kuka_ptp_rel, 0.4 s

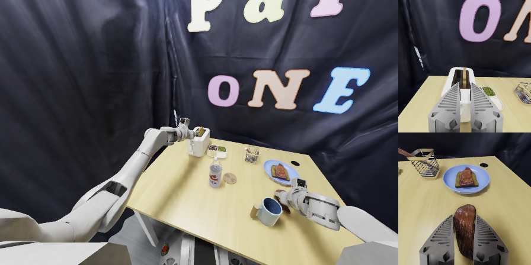R joints -110 -45 16 -127 81 -32 -51, 266 -449 22, 58 -27 -77, -43 -90 0, 63. L joints 42 18 21 -97 -37 50 7, 627 52 233, 83 -37 -42, -37 -93 9, 30. Base. Camera -119 25 660, 87 0 -50, 0 -100 0

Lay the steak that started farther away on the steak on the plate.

R: PTP_REL {A1 -0.23, A2 0.00, A3 0.71, A4 -0.86, A5 0.74, A6 -0.44, A7 -0.97}
R: GRIP(58.2)
L: GRIP(31.0)
